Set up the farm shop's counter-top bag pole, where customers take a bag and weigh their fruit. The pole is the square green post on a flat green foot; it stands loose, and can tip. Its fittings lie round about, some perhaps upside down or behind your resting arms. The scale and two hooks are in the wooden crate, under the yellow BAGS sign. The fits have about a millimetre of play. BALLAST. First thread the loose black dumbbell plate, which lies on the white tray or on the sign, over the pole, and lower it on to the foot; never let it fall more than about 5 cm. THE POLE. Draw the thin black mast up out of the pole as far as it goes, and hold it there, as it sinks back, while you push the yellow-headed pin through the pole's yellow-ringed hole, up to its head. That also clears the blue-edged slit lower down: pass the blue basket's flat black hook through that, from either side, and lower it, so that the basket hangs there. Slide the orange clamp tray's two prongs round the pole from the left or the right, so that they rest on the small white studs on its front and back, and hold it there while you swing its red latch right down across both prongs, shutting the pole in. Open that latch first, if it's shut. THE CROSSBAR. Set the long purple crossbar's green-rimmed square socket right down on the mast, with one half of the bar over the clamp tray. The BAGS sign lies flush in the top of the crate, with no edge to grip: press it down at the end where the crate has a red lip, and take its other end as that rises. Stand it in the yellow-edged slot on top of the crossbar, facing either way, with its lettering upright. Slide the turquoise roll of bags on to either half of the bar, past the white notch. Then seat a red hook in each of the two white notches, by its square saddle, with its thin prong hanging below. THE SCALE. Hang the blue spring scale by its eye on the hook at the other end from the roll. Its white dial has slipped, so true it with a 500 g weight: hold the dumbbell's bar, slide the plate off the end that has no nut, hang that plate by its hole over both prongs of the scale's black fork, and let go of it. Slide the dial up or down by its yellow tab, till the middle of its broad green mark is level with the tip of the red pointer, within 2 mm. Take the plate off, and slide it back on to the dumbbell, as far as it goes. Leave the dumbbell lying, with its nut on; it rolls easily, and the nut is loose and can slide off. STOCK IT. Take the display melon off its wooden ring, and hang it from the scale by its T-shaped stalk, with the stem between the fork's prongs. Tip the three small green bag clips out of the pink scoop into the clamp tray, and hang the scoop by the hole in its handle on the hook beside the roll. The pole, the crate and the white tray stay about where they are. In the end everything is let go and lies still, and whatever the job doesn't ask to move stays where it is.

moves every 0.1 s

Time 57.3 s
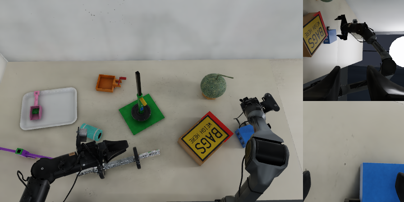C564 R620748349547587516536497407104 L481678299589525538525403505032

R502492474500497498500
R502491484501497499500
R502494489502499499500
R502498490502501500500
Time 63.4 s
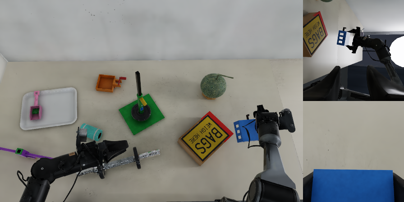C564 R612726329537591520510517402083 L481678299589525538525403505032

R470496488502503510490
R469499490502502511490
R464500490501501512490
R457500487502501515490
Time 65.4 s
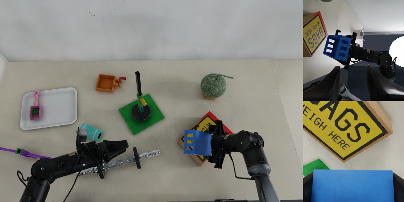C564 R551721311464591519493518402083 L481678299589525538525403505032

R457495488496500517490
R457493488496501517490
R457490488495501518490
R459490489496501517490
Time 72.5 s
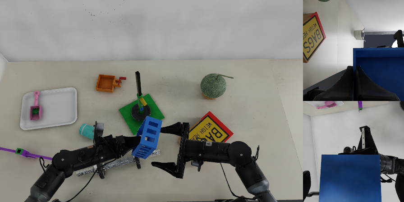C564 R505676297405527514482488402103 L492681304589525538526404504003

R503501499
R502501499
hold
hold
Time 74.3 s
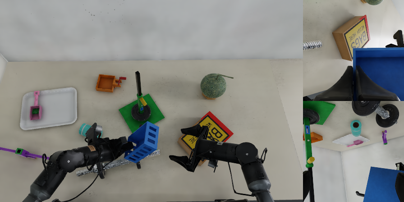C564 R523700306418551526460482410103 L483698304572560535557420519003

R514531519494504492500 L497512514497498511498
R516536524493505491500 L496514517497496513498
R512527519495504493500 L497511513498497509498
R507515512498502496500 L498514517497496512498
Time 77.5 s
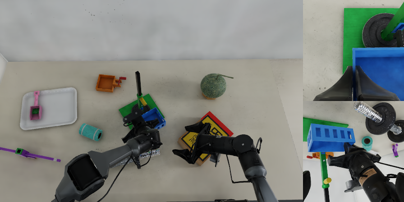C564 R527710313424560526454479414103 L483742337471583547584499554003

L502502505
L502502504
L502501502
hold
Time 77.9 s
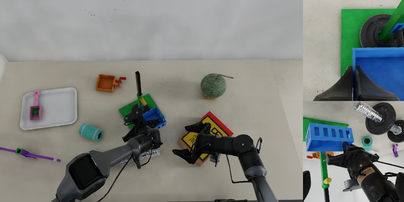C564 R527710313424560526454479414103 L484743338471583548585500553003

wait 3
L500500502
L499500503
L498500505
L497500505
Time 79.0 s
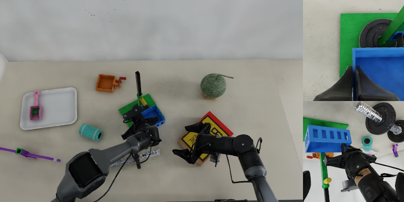C564 R527710313424560526454479414103 L482743341471583548585499553003

L496500506
L497500506
L496500507
L497500506
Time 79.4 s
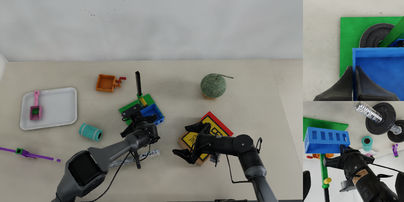C564 R527710313424560526454479414103 L481743343471583548585499553003

L496500506
L496500507
L497500506
L498502503
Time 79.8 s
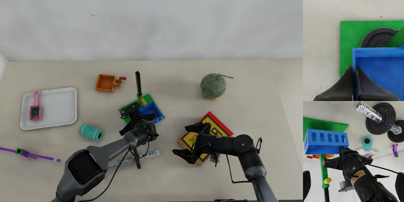C564 R527710313424560526454479414104 L480743345471583548585500552003

L499504501
L500506500
L499508500
L499509500
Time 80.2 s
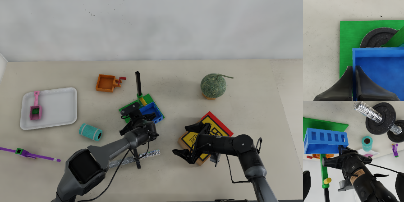C564 R527710313424560526454479414104 L480744345471583548585500552003

L498510500
L498509500
L498507500
L498505500
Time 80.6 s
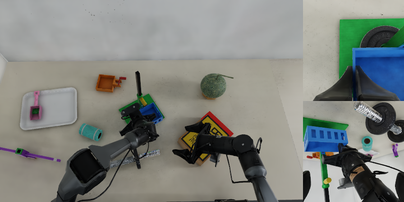C564 R527710313424560526454479414104 L480745345471583548585500552003

L498504500
L498504500
L499503500
L499502500
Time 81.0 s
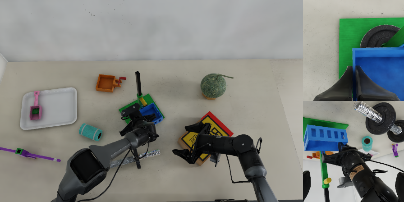C564 R527710313424560526454479414104 L480746345471583548585500552003

hold
hold
hold
L499500500500499500524
L499500500500499500524
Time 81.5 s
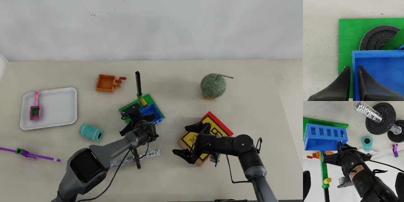C564 R527710313424560526454479414104 L480746345471583548585499552016

L499500499500500500516
L500500498
L500500497
L501500498
hold
L503486495
L505473491
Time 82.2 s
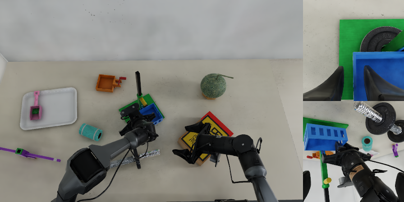C564 R527710313424560526454479414104 L480746345471582548585500553025

L497460487498502500500
L489452486496504498500
L476461488494507496500
L465475488492510494500
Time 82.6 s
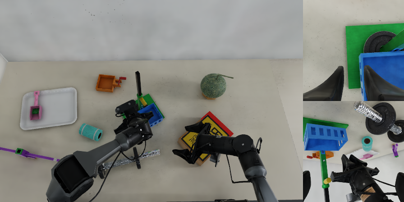C564 R527710313424560526454479414104 L475733341475585547588500548025

L463486490492511494500
L468491503494515491500
L471492515496518488500
L482494515498514490500
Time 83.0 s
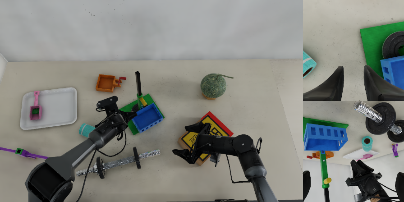C564 R527710313424560526454479414104 L462730342489590542594495535025

L489495523501512492500
L494496531503511494500
L494496540504512494500
L497496534504509496500
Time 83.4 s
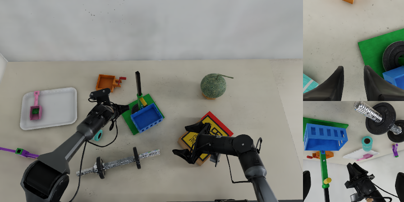C564 R527710313424560526454479414104 L457730351499590543597490524025

L497498535504508497500
L496499538505507498500
L494500544506508498500
L496499535505506498500
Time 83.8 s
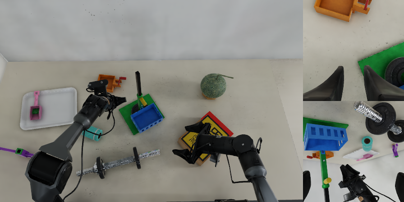C564 R527710313424560526454479414104 L454732362503589546598489516025

L494500535505506499500
L492501538505506500500
L489502543506507500500
L492501534505506500500
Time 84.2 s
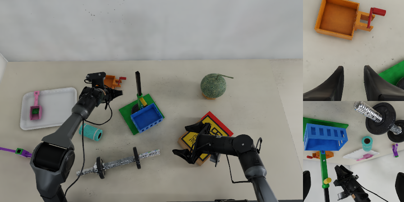C564 R527710313424560526454479414104 L449734372504587548599490509025

L491502534505506500500
L489504536506506501500
L485506541506506501500
L489504532505505501500
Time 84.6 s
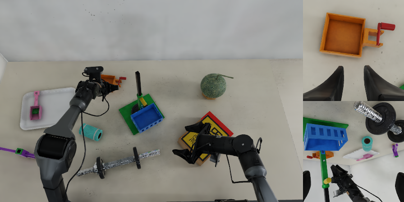C564 R527710313424560526454479414104 L444738383506586551600492503025

L487505531505505501500
L485507534506505502500
L483508537507506502500
L486506530506504501500
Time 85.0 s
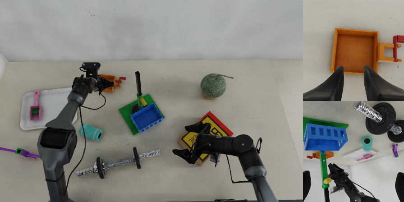C564 R527710313424560526454479414104 L438743391506585553600495497025

L489506525505504501500
L491505522505503501500
L492505521505503501500
L493504518504503501500
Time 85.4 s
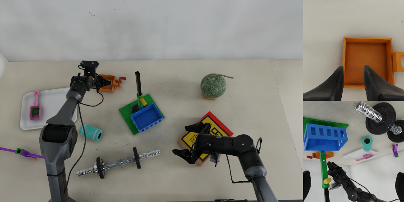C564 R527710313424560526454479414104 L434747397506584554600498493025

L494501516504502500500
L496499514504501499500
L497498513504501499500
L497498513504501499500
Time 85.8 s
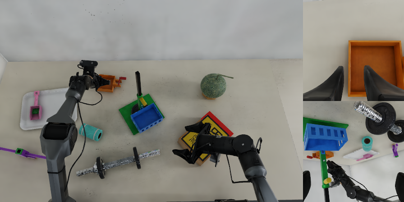C564 R527710313424560526454479414104 L432750399506584554600499491025

L497498513504501500500
L497498513504501500500
L498496511503501499500
L499494509503500499500
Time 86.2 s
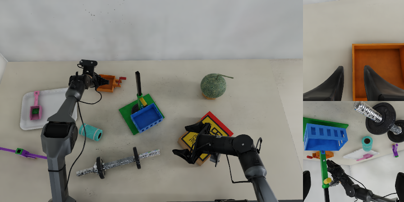C564 R527710313424560526454479414104 L431751401506583555599500489025

L501493507503500499500
L501494505
L502494505
L502494505
L501494505
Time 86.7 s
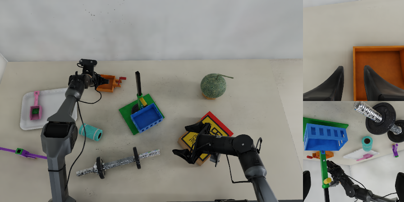C564 R527710313424560526454479414104 L431750402506583556599500489025

L501496504
L501498502
hold
hold
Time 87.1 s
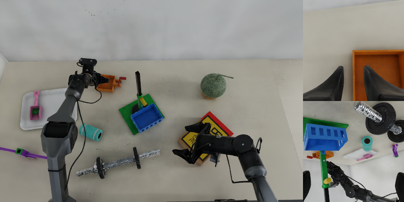C564 R527710313424560526454479414104 L431749403506582557599500489025

hold
hold
L502509502
L503517505
L504523507
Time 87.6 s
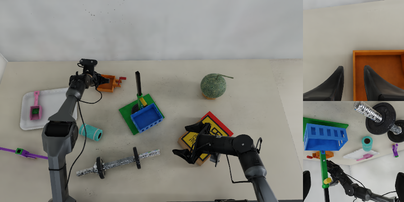C564 R527710313424560526454479414104 L431753403506582557599500490025

L504525508
L503518507
L503510505
L503505504
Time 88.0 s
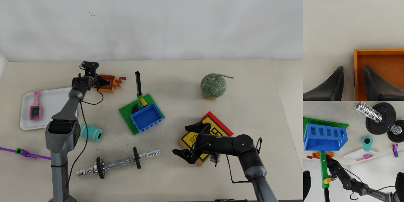C564 R527710313424560526454479414104 L431760405506582556599500490025

L503503504
L503501503
L503500502
L503499501
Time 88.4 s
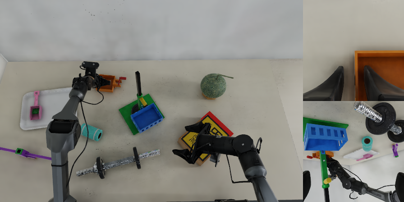C564 R527710313424560526454479414104 L431760406506582557599500490025

L503499501
L503499500501501500474
L503499500501501500474
L503500500500501500488
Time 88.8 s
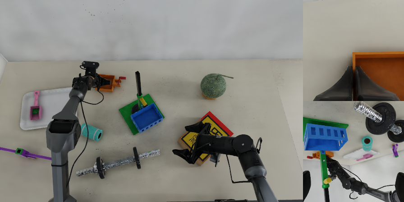C564 R527710313424560526454479414104 L431760406506582558599500489003

L502501499
L502500499
L502500499
L501491499
L499482499
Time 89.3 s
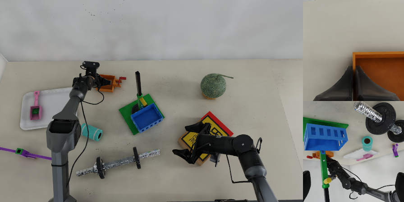C564 R527710313424560526454479414104 L432760406506582557599500489003

L498474499
L498467500
L497470502
L497477503503499500498
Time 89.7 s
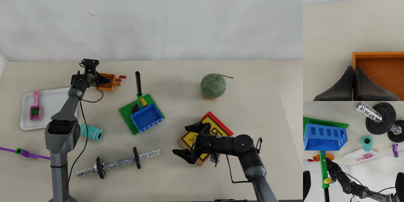C564 R527710313424560526454479414104 L432755405507583555599499488003

L497484503
L497488502
L496489502
L496489502
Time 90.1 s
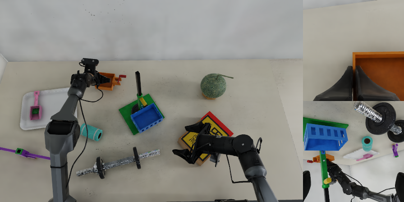C564 R527710313424560526454479414104 L432754405507582556599499489003

L497490502
L498494501
L498497501
hold
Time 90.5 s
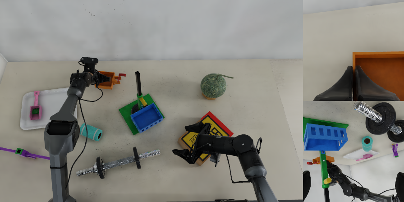C564 R527710313424560526454479414104 L432752406507582557599499489003

hold
hold
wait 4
R500509505503501495500 L501498485496499501498
R501517509505501490500 L503494470492498502498
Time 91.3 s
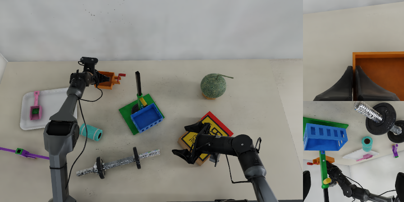C564 R527711313425561526454481413104 L431751404506583556599500490003

R502524512507501487500 L505493458488497502498
R504520509505501490500 L506496469491498501498
R504521508505500490500 L508497468492498502498
R503522507506499489500 L508496464492498502498
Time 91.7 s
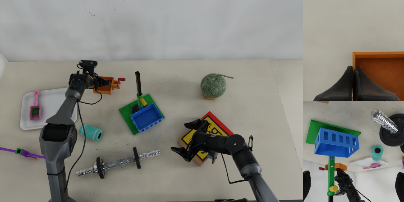C564 R527717317432566532451492413104 L432747394503588548600501493003

R503524509507499486500 L508494456490498503498
R504523511509499485460 L509491455491498504498
R504521511510499486460 L509489455493497504498
R504520510510499486460 L509489455494497505498
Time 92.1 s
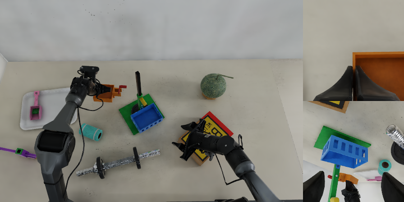C564 R527723321442572538452508412063 L435741380498591541600504496003

R503518509510498487460 L509489455495497505498
R503516509511497487468 L509489455496498505498
R503514509511497487485 L508489456497498505498
R502512509512497487500 L509489456499498505498
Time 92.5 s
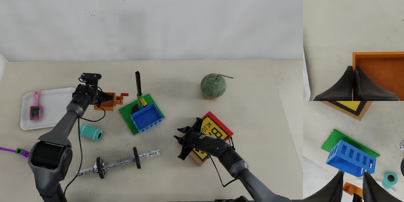C564 R526727324450573546456524413024 L438735366492592539600509499003

R501510508512497487500 L511489457501498504498
R500509508512496488500 L512489457502499504498
R499507508512496489500 L514490458504499503498
R499505507513496490500 L517490460505500502498
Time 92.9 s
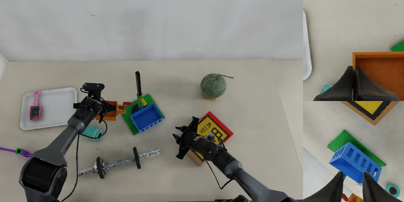C564 R525729327456572554464540416024 L442729353487590542599514502003

R498504506513496490500 L518490461506500500498
R497502506514495490500 L524492465507500498498
R496500506514495490500 L528493467507501496498
R495499505514495490500 L531494468508501494498
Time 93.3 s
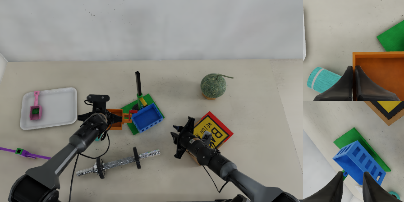C564 R523729329459567562472555422024 L450725342488586550599512503003

R498499503510496493500 L521497479505501496498
R498498502510496493500 L524499482504501494498
R496497502511496494500 L530499481504501493498
R493496502514495492500 L537498477504501491498
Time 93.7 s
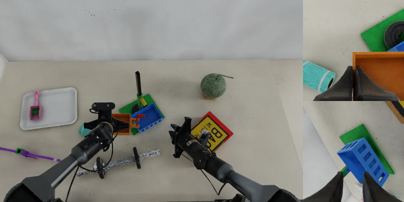C564 R521728330460562568478565427024 L459723336494583555600504504003

R495497502511496494500 L527500483503501493498
R493493501513495493500 L513502491501501496498
R489490500517493492500 L504505496
R484485498521491492500 L501505497
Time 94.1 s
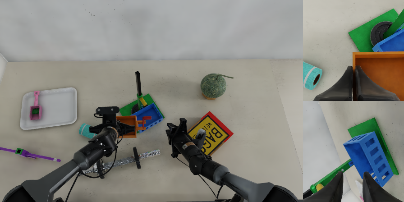C564 R517726330459553574486576437024 L464721333499582558600499504003

R482483497523491492500 L501505497
R480481496522490493500 L501505497
R481481495521491494500 L501505498
R485484495517493495500 L501503499
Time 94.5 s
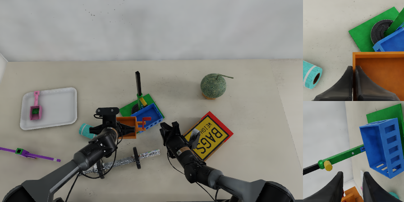C564 R511720329454539580495589454024 L464722333499582557600499503003

R487487496514494497500 L501502499
R489490497511495497500
R490492497509496498500
R492493497508496498500
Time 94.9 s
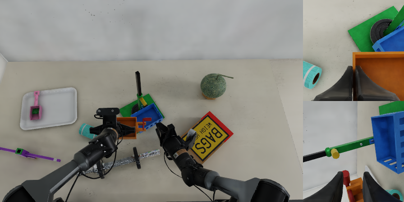C564 R507717328451531581498593463024 L464723332499582557600499503003

R492493498508496498500
R492492499508496498500
R492492498508496498500
R493493498507497499500
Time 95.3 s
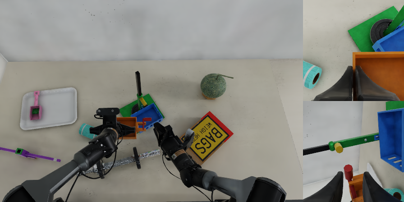C564 R504716328449527581500595469024 L464723332499582557600499503003

R495494499505498499500
R497495499504498499500
R498495499503499499500
R498495500503499499500
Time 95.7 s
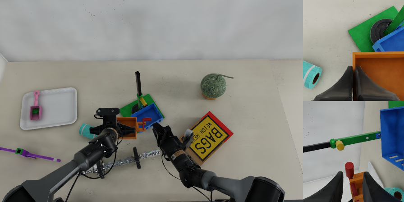C564 R504716328448526581501595470024 L464723332499582557600499503003

R498495500503499499500
R499495501503499500500
R499496500
R499497500
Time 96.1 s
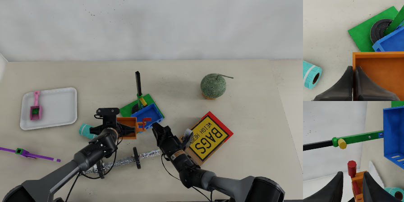C564 R503715328447524581501596472024 L464723332499582557600499503003

hold
hold
hold
hold
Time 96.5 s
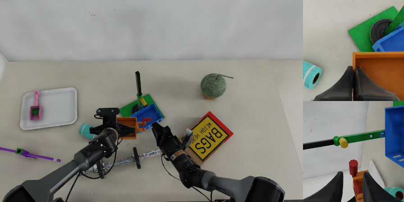C564 R503714328447523581501596473024 L464723332499582557600499503003

hold
R497503508
R494505514500501499500
R494503514
R494501514
